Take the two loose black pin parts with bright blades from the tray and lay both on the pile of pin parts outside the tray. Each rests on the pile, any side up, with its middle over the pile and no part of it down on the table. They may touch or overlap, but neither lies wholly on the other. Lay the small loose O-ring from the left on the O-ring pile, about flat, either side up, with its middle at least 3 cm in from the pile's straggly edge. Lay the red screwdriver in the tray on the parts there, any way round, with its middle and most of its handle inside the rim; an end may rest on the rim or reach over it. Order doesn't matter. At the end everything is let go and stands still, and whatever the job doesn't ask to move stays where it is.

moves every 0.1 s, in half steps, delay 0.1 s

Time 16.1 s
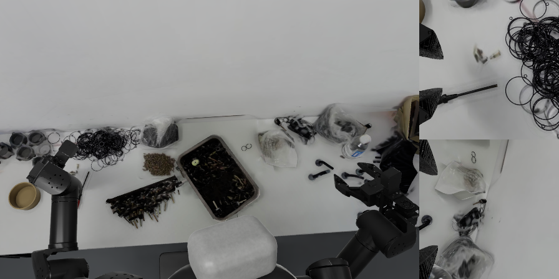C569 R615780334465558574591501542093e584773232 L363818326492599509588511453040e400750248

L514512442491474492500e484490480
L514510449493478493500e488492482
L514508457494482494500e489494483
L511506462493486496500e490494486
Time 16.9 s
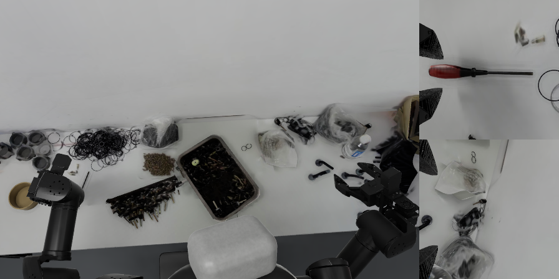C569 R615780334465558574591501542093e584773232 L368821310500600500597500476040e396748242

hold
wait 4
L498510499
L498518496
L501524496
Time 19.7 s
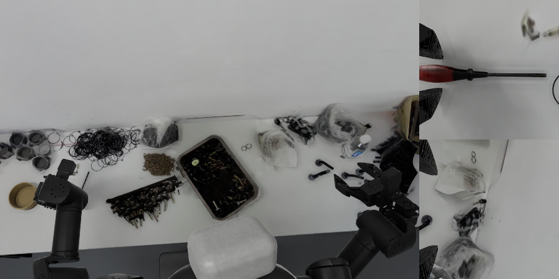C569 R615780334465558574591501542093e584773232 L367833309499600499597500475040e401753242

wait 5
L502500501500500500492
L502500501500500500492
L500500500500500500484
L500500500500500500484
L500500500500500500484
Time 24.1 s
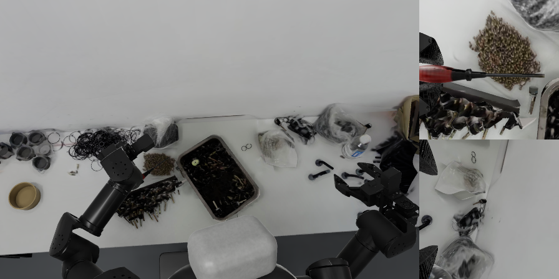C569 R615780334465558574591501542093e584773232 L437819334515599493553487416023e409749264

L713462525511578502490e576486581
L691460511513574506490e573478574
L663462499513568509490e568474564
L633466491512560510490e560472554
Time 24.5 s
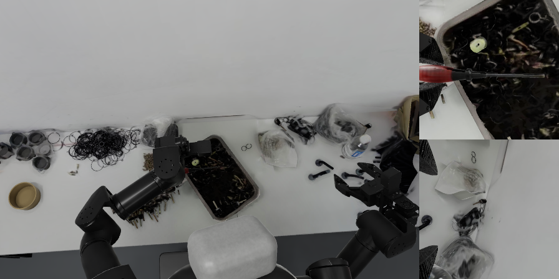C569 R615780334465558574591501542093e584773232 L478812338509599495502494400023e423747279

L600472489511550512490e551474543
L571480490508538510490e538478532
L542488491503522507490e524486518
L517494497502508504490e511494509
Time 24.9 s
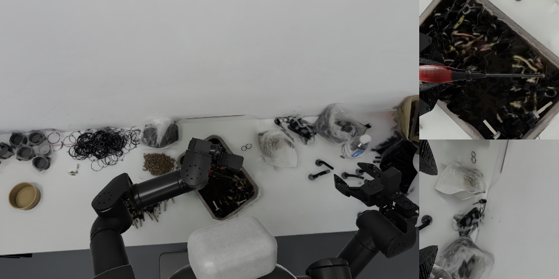C569 R615780334465558574591501542093e584773232 L496807337501600499472500404023e432742286

L504498501
hold
L504498501
L504498501
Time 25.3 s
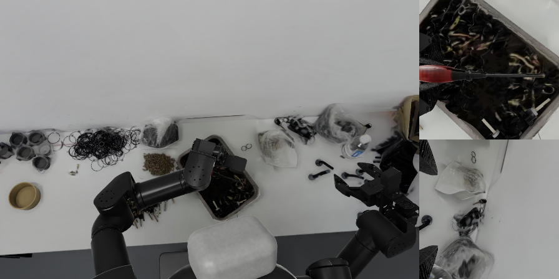C569 R615780334465558574591501542093e584773232 L497807336500600500470500405023e433741287

hold
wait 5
L500512500
L500524500
L498532496
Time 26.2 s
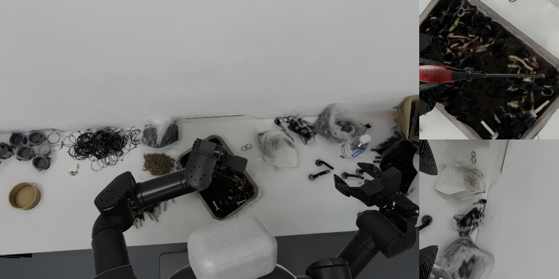C569 R615780334465558574591501542093e584773232 L498807337500600501470501405023e434741288

L499522494e495486508
L501522496e495480511
L494522506
L493532500
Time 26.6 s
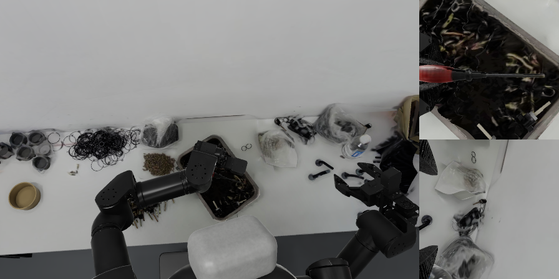C569 R615780334465558574591501542093e584773232 L498812337500600501469501405023e434741288

L496534495
L500524493
L501524496e501496503
L501528498e501496503
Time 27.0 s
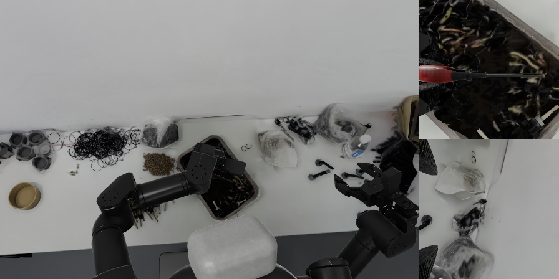C569 R615780334465558574591501542093e584773232 L498817337500600501470501405023e434742287

L496530499
L498526499
L500526493
L502516494498500499518
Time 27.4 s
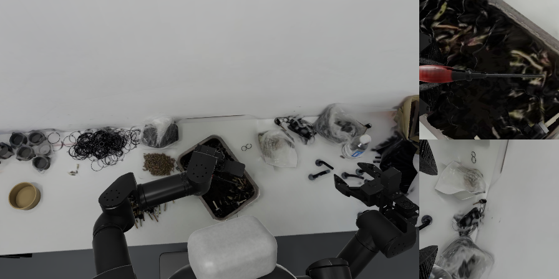C569 R615780334465558574591501542093e584773232 L498822337500600501470501405023e435742287

L501508496498500499518
L499504497498500499515
L499504497498500499506
L499504497
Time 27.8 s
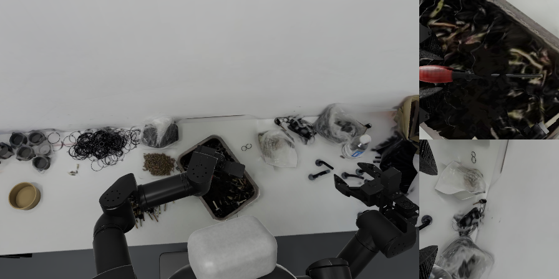C569 R615780334465558574591501542093e584773232 L498823337500600501469501405039e435743287

L499504497
L499504497
L499504497
L499490497
L499476497
L497458501500500500492
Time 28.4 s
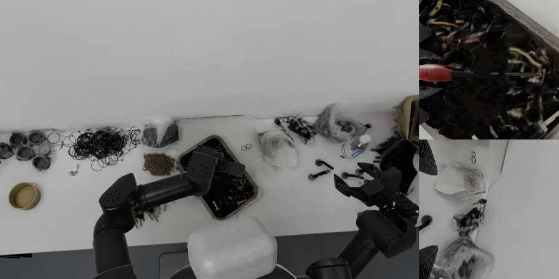C569 R615780334465558574591501542093e584773232 L498822336500600500469500405039e435742287

L498450503502500501492
L499446504502500501491
L499446502500500500494
L496468502e490470515
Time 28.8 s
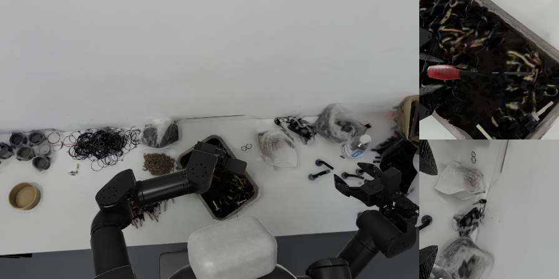C569 R615780334465558574591501542093e584773232 L498814336500600500469500405032e434739289

L497488505e493480510
L493498503
hold
hold
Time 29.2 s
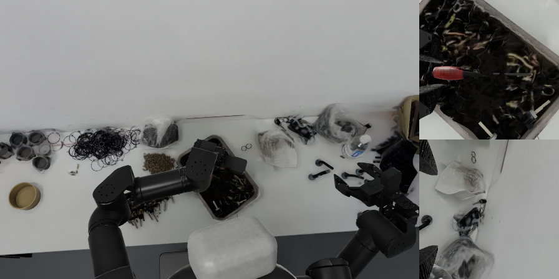C569 R615780334465558574591501542093e584773232 L498810336500600500469500405029e432736291

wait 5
L507504490502510501500e497502498
L525514459502534501500e493508493
L543526416499564502500e485516486
L550534377499582502500e480520480
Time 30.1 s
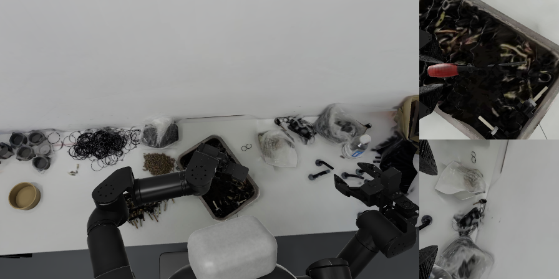C569 R615780334465558574591501542093e584773232 L501811331500600502453501412029e431736290

L543532358497582501500e478520479
L531524365496572499500e482518481
L518516407496546499500e487512487
L506508458498518499500e494506494
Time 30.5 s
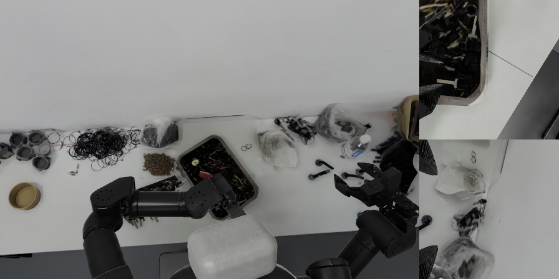C569 R615780334465558574591501542093e584773232 L509816307500600501415500447029e428739287

L500502488
L499502497
hold
hold
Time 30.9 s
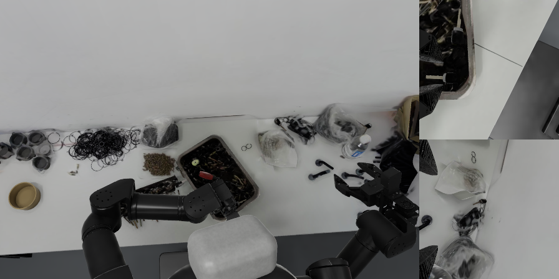C569 R615780334465558574591501542093e584773232 L510816304500600501412501452029e427740286

hold
L499506497
L499508497
L497510498499502502500
L496510499
L498510499e500488507
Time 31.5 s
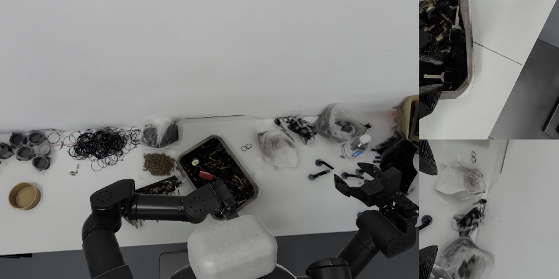C569 R615780334465558574591501542093e584773232 L509818303500600501412500452029e427740286

L498510499498502499500e499488509
L498506503
L498508503
L497508501502502501500
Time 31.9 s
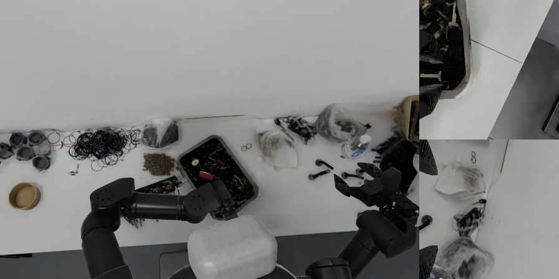C569 R615780334465558574591501542093e584773232 L509820303500600500412500453029e427739286

L497510501
L500510500
L500510500
L501510498
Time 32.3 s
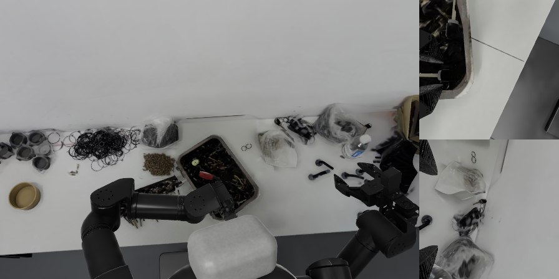C569 R615780334465558574591501542093e584773232 L508822304500600500411500454029e427739286

L501510498
L503510499
L504510498
L504508498
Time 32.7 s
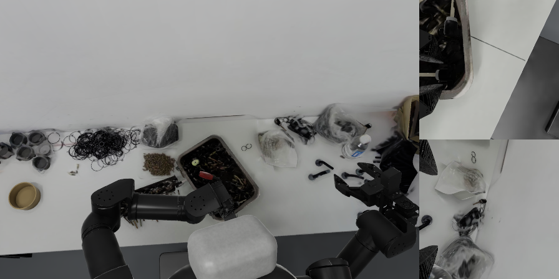C569 R615780334465558574591501542093e584773232 L508823304500600500411500454029e427740286

L502508497
L503506499
L504504498
L502502497
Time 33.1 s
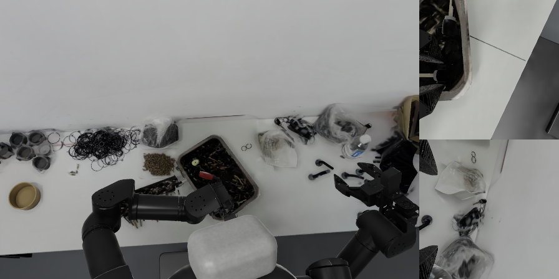C569 R615780334465558574591501542093e584773232 L508825304500600501411500454029e427740286

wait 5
L501500498498500499494
L501500498498500499494
L500500500500500500488
L499500504502500501488
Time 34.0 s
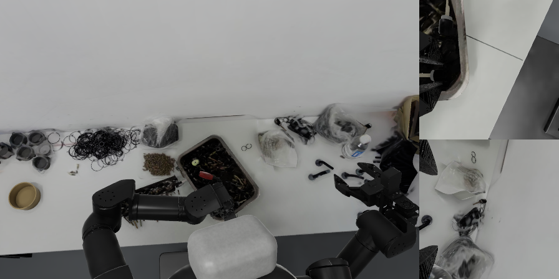C569 R615780334465558574591501542093e584773232 L509825303500600500411500454023e427740286

L499500504500500500488
L499498502500498500490
L498498503500498500494
L499500502500500500494
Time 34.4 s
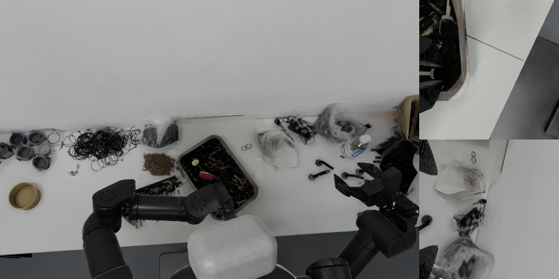C569 R615780334465558574591501542093e584773232 L509825303500600500411500454018e427740286

L499486502500500500494
L498472503500500500504
L500456507
L501448510
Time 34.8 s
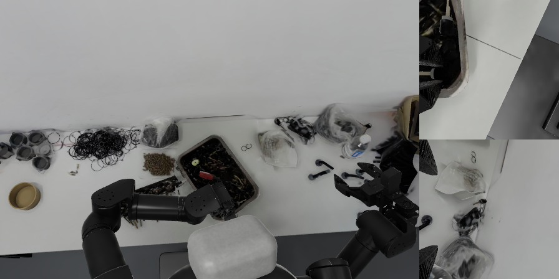C569 R615780334465558574591501542093e584773232 L509823302500600499411499454018e427740286

L502444508
L502444508
L502466508
L502486508e499482509
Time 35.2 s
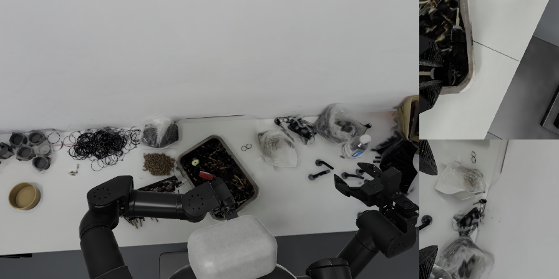C569 R615780334465558574591501542093e584773232 L509813302500600499411499454018e426736288

L497496505e497486508
L498496506
L499496504
L499496504
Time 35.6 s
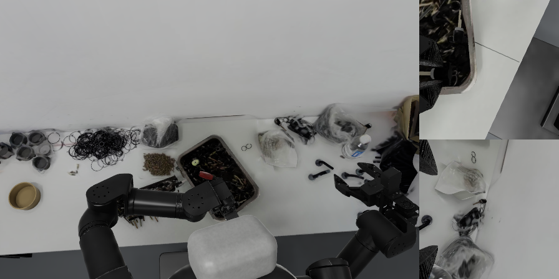C569 R615780334465558574591501542093e584773232 L509812303500600499411500454018e425735288

L499496504
L499496504
L499496504
L499498504
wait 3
L495500504e493502496
L480506513499496497500e476504486
L454514522497492493500e450508470
L425522530496486492500e428510450
L396526535496484492500e414508434
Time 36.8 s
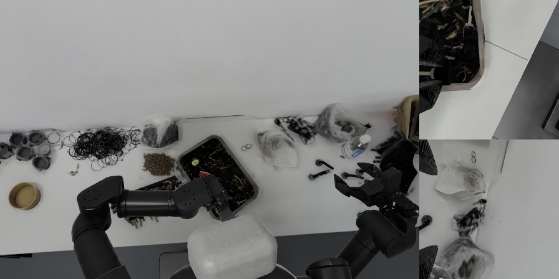C569 R615780334465558574591501542093e584773232 L503813306503600499413503452018e418735284

L369528531496482495500e404500420
L343528528498480496500e400490408
L326524517498482499500e404476399
L310516505501484503500e411462396
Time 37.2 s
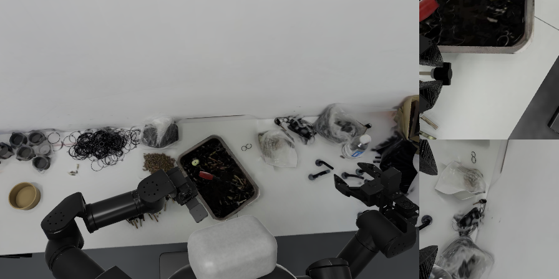C569 R615780334465558574591501542093e584773232 L476818312508600498418506443018e400734268

L311504493501486506500e421448398
L316494482502490508500e434440407
L335486478501492510500e450438419
L361480475501494510500e465444434
